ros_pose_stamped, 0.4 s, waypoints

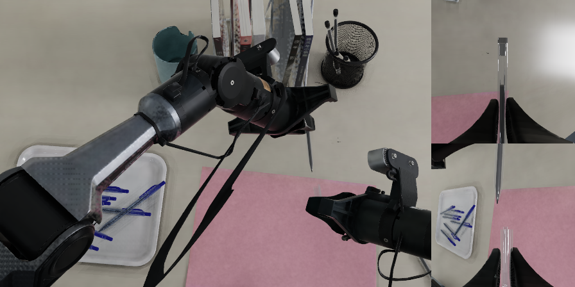R 222 -133 134, 40 67 -62, 4 -69 -72, 8. L 347 -118 144, 13 -60 -79, 4 -79 61, 7. Camera 3 -4 853, 40 2 -92, 1 -100 -2
right_pose: {position: {x: 0.2217, y: -0.1328, z: 0.1343}, orientation: {x: -0.899, y: 0.061, z: -0.196, w: 0.387}}
right_gripper: {position: 0.0084}
left_pose: {position: {x: 0.3473, y: -0.1175, z: 0.1444}, orientation: {x: 0.945, y: 0.038, z: 0.053, w: 0.320}}
left_gripper: {position: 0.0068}

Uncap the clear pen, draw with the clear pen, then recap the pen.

right_pose: {position: {x: 0.2217, y: -0.1329, z: 0.1343}, orientation: {x: -0.899, y: 0.061, z: -0.196, w: 0.387}}
right_gripper: {position: 0.0020}
left_pose: {position: {x: 0.3447, y: -0.1192, z: 0.1424}, orientation: {x: 0.945, y: 0.040, z: 0.050, w: 0.322}}
left_gripper: {position: 0.0000}
